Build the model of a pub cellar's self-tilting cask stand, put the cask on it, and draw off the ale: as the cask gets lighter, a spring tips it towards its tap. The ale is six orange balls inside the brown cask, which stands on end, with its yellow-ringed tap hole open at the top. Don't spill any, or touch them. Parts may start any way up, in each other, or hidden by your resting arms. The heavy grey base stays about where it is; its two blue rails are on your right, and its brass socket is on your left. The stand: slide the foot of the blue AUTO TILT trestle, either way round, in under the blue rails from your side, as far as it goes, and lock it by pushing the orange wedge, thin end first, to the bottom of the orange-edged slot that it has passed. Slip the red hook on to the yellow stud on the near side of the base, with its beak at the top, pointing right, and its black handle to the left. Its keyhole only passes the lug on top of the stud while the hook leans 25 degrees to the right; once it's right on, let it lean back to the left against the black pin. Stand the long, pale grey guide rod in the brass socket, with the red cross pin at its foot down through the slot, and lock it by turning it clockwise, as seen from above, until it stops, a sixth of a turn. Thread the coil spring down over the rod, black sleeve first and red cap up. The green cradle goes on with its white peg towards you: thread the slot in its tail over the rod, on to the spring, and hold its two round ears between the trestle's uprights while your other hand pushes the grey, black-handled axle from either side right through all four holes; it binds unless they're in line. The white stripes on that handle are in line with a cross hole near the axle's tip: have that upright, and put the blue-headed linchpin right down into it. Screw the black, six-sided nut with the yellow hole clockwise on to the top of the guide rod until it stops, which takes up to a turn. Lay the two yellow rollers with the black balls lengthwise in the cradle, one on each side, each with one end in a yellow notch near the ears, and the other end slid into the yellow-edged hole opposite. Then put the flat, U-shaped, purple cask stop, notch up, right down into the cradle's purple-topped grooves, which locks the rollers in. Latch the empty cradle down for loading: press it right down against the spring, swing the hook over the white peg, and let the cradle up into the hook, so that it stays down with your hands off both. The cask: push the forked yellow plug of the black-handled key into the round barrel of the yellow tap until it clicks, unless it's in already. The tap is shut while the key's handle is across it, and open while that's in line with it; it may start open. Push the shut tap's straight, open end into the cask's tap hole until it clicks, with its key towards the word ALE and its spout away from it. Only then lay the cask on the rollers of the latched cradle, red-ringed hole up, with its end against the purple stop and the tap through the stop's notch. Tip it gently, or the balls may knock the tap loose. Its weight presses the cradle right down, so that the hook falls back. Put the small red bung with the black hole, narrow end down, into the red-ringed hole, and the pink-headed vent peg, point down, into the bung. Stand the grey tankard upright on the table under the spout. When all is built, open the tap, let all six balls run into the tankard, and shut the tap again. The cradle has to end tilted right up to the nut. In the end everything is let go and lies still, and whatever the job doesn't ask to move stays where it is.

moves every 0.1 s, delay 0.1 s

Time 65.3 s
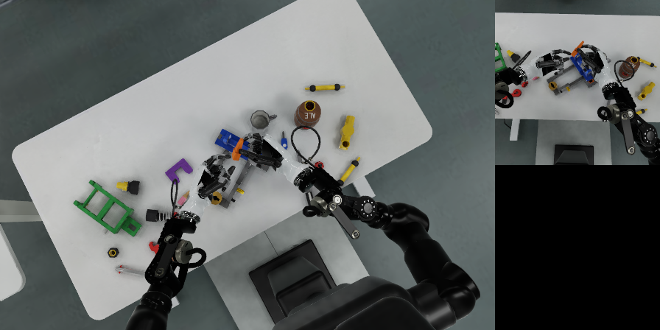C583 R499783297419446523487555582013e607799251 L492790289567460563472565571033e452742190

hold
hold
hold
hold
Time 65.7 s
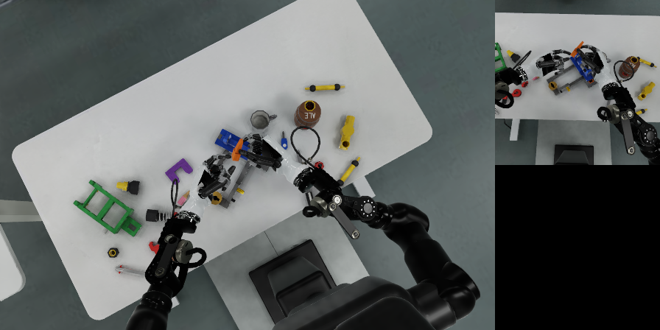C583 R499783297419446523486555582013e607799251 L493790289567460563472565571033e452742191

L502498503498499500500
L505496507497498500500
L509493508
L509494507498500499500
L508495506
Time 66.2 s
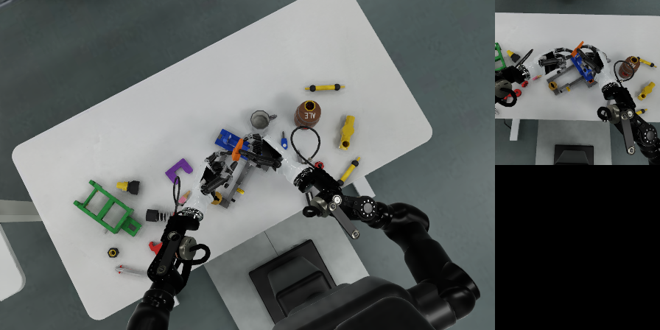C583 R499783297419446523486555582013e607799252 L494788292565462566470567568033e453741192

L507495506
L505498503500500500463
L501500501501500500463
L500499499501500500483
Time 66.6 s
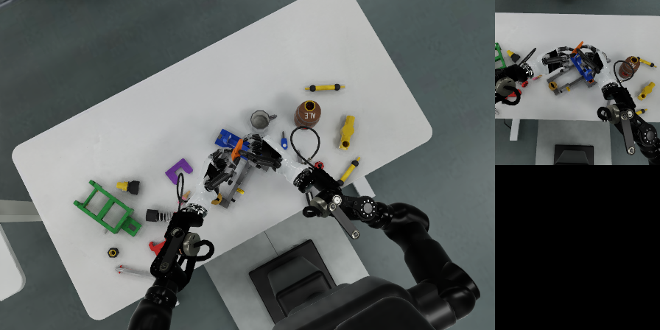C583 R499783297419446523486555582013e607799252 L496787294565463566470568567021e454740193

L501499499500500500483
L501500499500500500483
hold
hold
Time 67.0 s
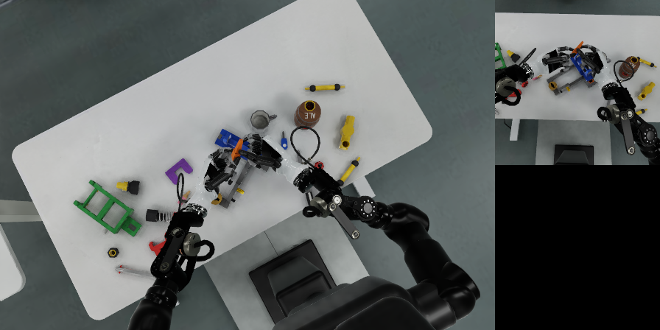C583 R499783297419446523486555582013e607799252 L496787294565462567470568567021e454740193

hold
hold
R500501500500501500521
R500501500500501500521
R500501500499500500511
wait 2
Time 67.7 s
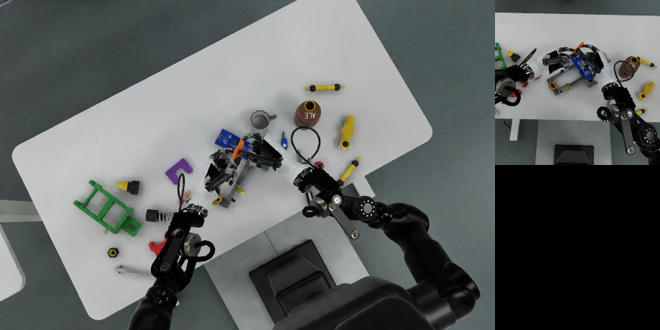C583 R499783297419446524487555582023e607799252 L497787294565462566471568567021e454740193

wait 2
R506496503
R512493506
R522488512
R529485516
